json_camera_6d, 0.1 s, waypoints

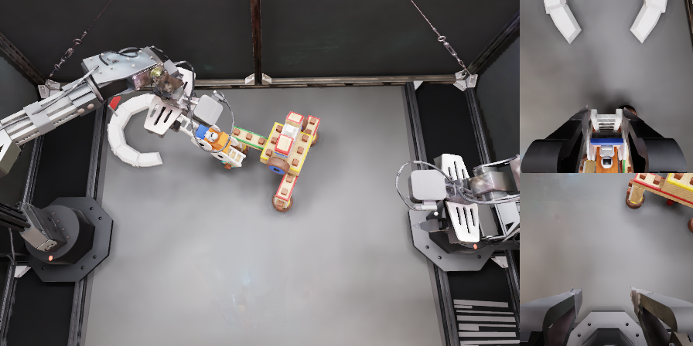R 294 71 700, -41 31 86, -2 -94 33, 50. L -179 -117 836, 6 32 94, 39 -88 28, 31. Camera 925, -1 -31 -95
{"right": {"position": [0.294, 0.071, 0.700], "rotation": [-0.910, -0.118, -0.398, -0.021, -0.944, 0.328], "gripper": 0.050}, "left": {"position": [-0.179, -0.117, 0.836], "rotation": [-0.919, -0.353, 0.175, 0.390, -0.877, 0.279], "gripper": 0.031}}

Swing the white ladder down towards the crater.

{"right": {"position": [0.292, 0.073, 0.706], "rotation": [-0.921, -0.117, -0.371, -0.013, -0.944, 0.331], "gripper": 0.051}, "left": {"position": [-0.208, -0.114, 0.877], "rotation": [-0.912, -0.314, 0.263, 0.385, -0.878, 0.284], "gripper": 0.026}}
